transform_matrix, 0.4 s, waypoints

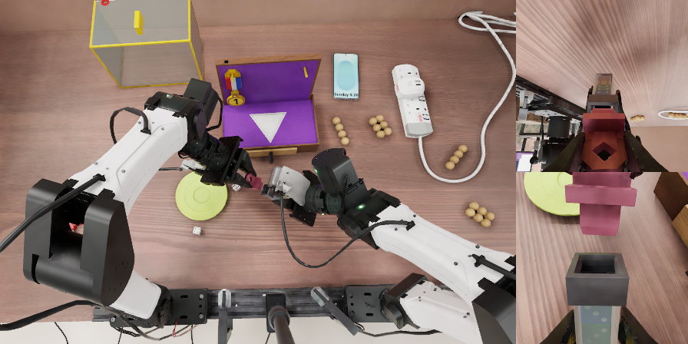R 229 -14 76, 23 66 -71, 94 -34 -1, 22. L 255 52 129, -26 -63 -73, 93 -36 -2, 24. Camera 63 33 785, 30 0 -95, -1 -100 -1
right matrix: 0.254 0.939 0.232 0.229 0.668 -0.344 0.660 -0.014 0.699 -0.012 -0.715 0.076; gripper: 0.022
left matrix: 0.247 0.933 -0.261 0.255 0.688 -0.359 -0.631 0.052 -0.682 -0.024 -0.731 0.129; gripper: 0.024

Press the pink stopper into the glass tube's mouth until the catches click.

right matrix: 0.253 0.939 0.232 0.229 0.667 -0.343 0.661 -0.014 0.700 -0.012 -0.714 0.076; gripper: 0.011
left matrix: 0.231 0.932 -0.280 0.253 0.679 -0.361 -0.640 0.049 -0.697 -0.042 -0.716 0.129; gripper: 0.014
